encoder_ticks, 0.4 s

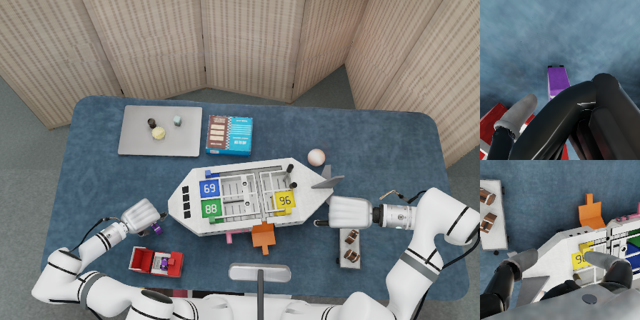R joints 67 -54 -46 -81 -120 106 -3, 260 -199 279, 0 26 -97, -1 97 26, 53, tips 2 90 131, -7 137 148, -14 80 85, -30 80 74, -46 82 67. L joints -22 -81 9 -49 119 76 -10, 294 332 55, -11 -28 -95, 68 -72 13, 49, tips 10 89 131, 27 132 147, 22 86 74, 40 82 70, 57 84 61. Camera -16 50 1337, 40 0 -92, 3 -100 1
2815,1435,1519,1122,681,3250,2019,53,2,90,131,-7,137,148,-14,80,85,-30,80,74,-46,82,67,1803,1125,2147,1494,3400,2914,1932,49,10,89,131,27,132,147,22,86,74,40,82,70,57,84,61

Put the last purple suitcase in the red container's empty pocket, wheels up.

2815,1435,1519,1122,681,3250,2019,59,2,91,131,-7,136,148,-14,80,85,-30,80,74,-46,82,67,1805,1081,2152,1554,3406,2922,1916,1,7,98,120,27,116,143,22,86,74,40,82,70,57,84,62
